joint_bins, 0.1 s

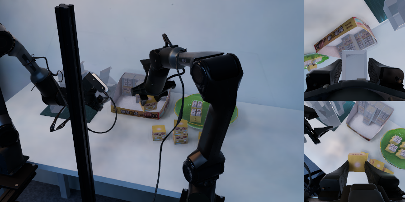R joints 41 79 -55 -4 41 7, 258 -78 183, 35 29 -89, 60 -80 -2, 39. L joints -42 89 -21 -34 -44 40, 316 124 138, 86 -27 -43, 45 80 39, 47. Camera -732 -358 803, 82 23 -52, 26 -96 0

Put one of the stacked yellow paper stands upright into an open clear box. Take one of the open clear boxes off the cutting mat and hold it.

132 121 130 128 126 129 74 125 125 125 128 132 138 94
